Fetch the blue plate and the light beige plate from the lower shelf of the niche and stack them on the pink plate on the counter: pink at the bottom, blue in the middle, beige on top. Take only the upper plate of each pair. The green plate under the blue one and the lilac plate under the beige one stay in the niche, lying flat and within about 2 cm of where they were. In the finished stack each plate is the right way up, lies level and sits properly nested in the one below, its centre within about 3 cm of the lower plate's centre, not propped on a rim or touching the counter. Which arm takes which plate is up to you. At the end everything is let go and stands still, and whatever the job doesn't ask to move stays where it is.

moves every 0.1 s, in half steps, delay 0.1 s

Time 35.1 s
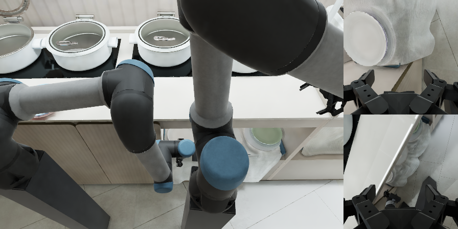C553 R612646369482594530548534420085 L509787394495591541493541409085

L520594584517508483500
L506558553513504491500
L502526524506502496500
L500506506
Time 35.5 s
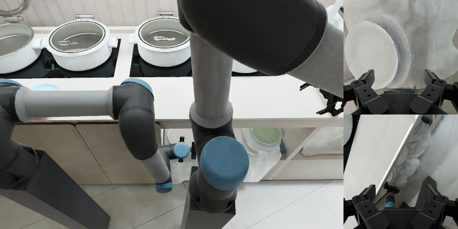C553 R612646369482594530548534420085 L512800405503587549494549413085

hold
hold
hold
hold
L501510508502500500460
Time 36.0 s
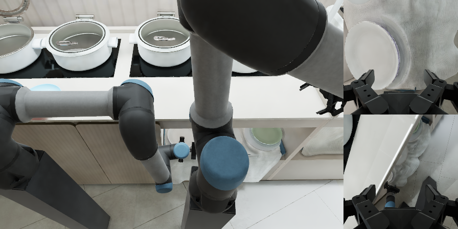C553 R612646369482594530548534420085 L512800405503587549493549413085

L503518512504500502460
L503518512504500502460
L501516510504500502460
L501516510504500502465
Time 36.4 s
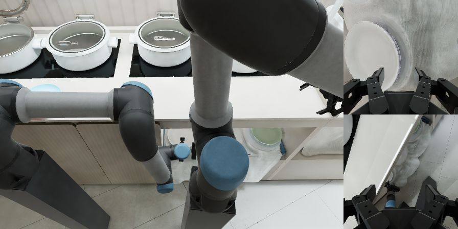C553 R612646369482594530548534420085 L512803407503586551493551414044

L503518510506500502473
L501518510506500502483
L501516508
L501516508504500502500
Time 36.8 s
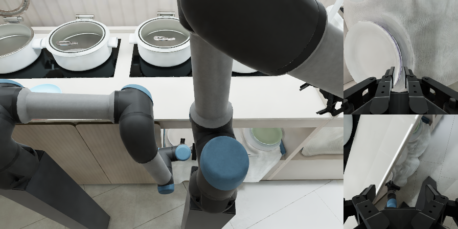C553 R612646369482594530548534420085 L512806409502585553492553416017

L504514506
L502510504
L500508504
L500508504
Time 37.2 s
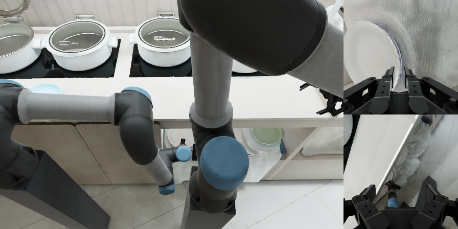C553 R612646369482594530548534420085 L513807410501584554492554416017

L500510506
L500510504
L500508504
L500506504
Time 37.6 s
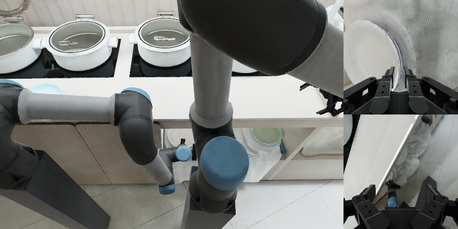C553 R612646369482594530548534420085 L513809411501584554492554416017

L500506504
L500506504
L500506504
L500506502
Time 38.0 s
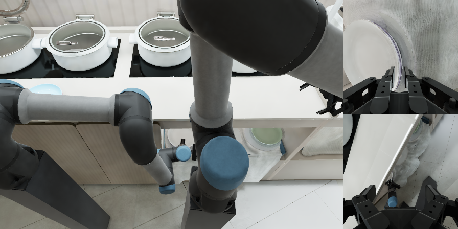C553 R612646369482594530548534420085 L513809411501584554492554416017

L500506502
L500506502
L500506504
L500506504
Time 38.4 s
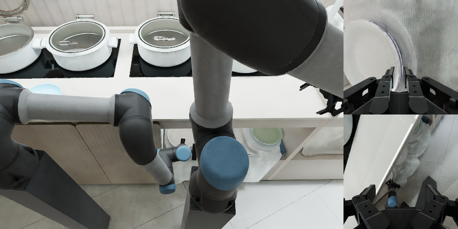C553 R612646369482594530548534420085 L513810412501584554492554416017

L500504502
L500504502500500502493
L500504502500500502493
L500504504500500500494
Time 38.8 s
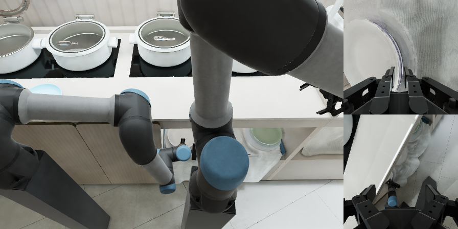C553 R612646369482594530548534420085 L513811413501584554491554416010

L500504504
L500506504
L500504502
hold
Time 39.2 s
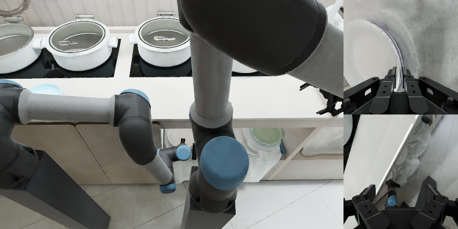C553 R612646369482594530548534420085 L513811413501584554492554416010

hold
hold
hold
L498502500500500502490
L498502500500500502490
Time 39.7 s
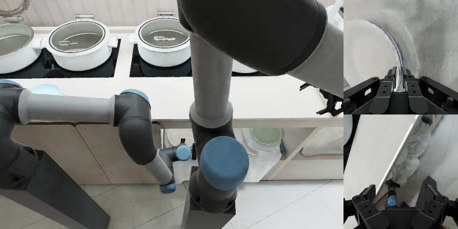C553 R612646369482594530548534420085 L513811413501584554492554416010

L500502500500500500490
hold
hold
hold
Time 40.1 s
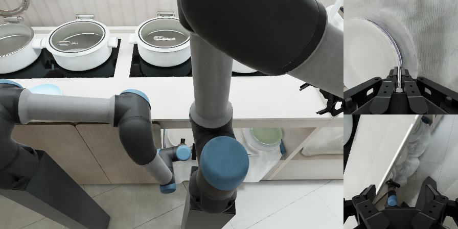C553 R612646369482594530548534420085 L513812413501584554492554416005

hold
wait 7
L500480494
L499446484
L502428480
